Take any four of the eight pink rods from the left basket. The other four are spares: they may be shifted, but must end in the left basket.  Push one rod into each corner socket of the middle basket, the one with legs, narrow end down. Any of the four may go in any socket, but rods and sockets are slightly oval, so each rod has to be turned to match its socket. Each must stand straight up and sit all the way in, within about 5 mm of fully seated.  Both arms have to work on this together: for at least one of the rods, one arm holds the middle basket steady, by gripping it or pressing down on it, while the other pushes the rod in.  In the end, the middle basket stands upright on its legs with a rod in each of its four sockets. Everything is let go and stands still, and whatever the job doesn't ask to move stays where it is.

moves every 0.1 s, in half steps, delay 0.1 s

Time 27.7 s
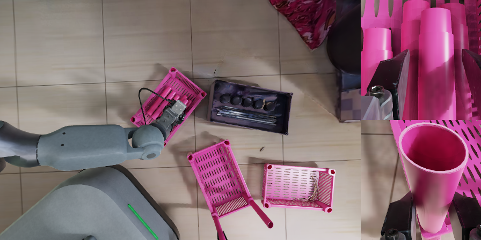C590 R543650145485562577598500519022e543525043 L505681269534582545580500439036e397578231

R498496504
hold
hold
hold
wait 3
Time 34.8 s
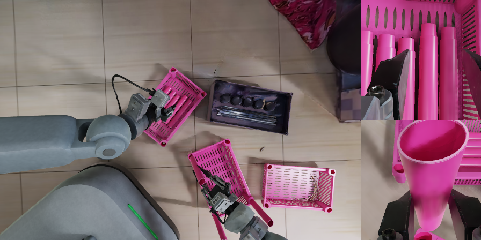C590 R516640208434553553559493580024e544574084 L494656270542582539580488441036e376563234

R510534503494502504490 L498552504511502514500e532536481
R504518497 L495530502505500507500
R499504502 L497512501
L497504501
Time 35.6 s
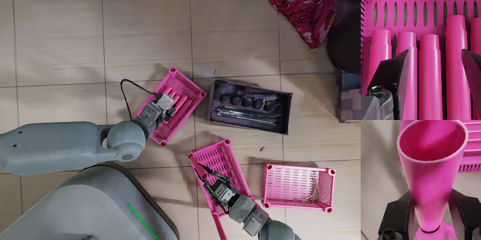C590 R517646209432554550559501580024e545576090 L494665272535582546580500440036e383570231

hold
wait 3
R500506500 L528530507500500500492
R499510497 L556560513500500500492
R499512497 L552574513499500502494
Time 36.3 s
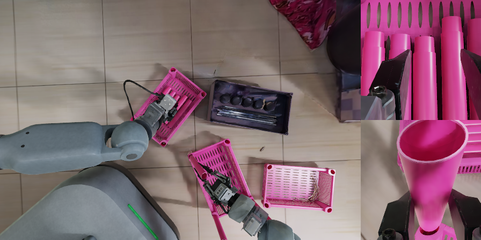C590 R517646209432553550559500581024e544576090 L498669272535582546580500439032e386573231

R501514498 L531574514
R500512500499500497490 L511558510
R500510500496500494490 L500540504
R493508505492500489490 L498524504
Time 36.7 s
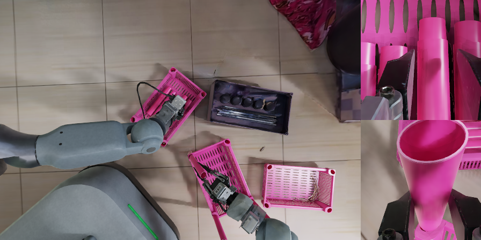C590 R517648209433554550559500580024e544576090 L504681274534582545580500439029e396579229

R487508507488500485490 L502518501
R491508504492500489490 L504512502
R496506498 L501510503
R503506495 L501504503
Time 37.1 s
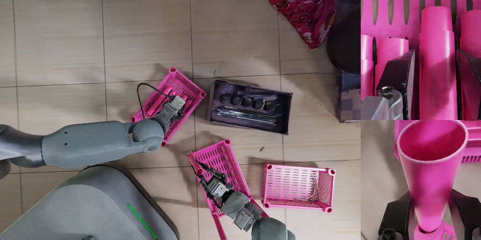C590 R515649211437561547559499580024e544576091 L503685274534582546580501439029e398580228

R502504496 Le500504491
R504504497 L504498500e500504491
R504504497
R504502497
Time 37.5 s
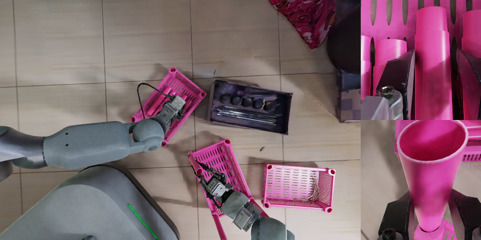C590 R515649210437562547559499580024e544576091 L504685274534582546579501439029e398581227

hold
hold
hold
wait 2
R494502504495500493490 L500500500500500500472
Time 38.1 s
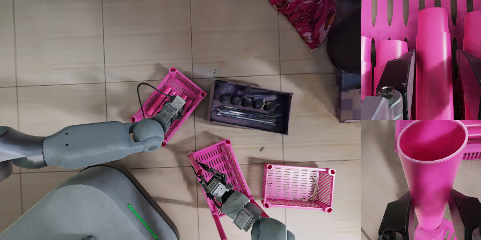C590 R515649210437562547559499580024e545576091 L504685274534582546580501439029e398581227

R489504508489500486490 L500500500500500500472
R482500513489498486490 L501500498500500500478
R481500515493498487490 L500500500500500500478
R487502511496498494490 L500500500500500500478
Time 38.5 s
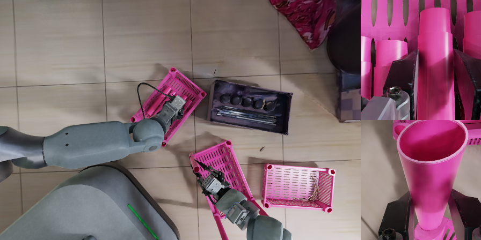C590 R514652211443571542560501580024e545576092 L504685274534582546580501439024e398581227

R492504507
R497504505
R496502503
R496498503
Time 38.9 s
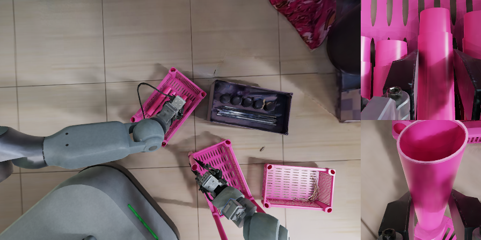C590 R513652211444573541559501580024e545577094 L504685274534582546580501439024e398581227

R496498503
R498498504
R498498504
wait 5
R500500500502500501517 L500474500
R500500500502500501517 L500450500
R508490493500500500514 L506410501495500493490
